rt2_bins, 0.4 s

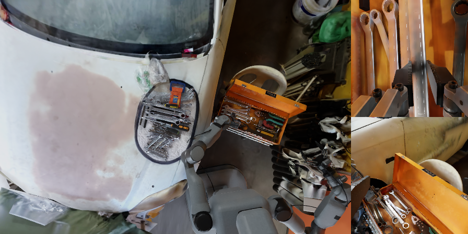R 300 -457 132, 90 35 -26, 36 -93 -1, 100. L 538 -194 -324, 13 -49 -86, -80 46 -38, 16. Camera 514 274 1492, 5 -1 -100, -16 -99 0

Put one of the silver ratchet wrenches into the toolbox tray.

0 128 128 128 128 128 128 0 129 128 120 128 128 128 255
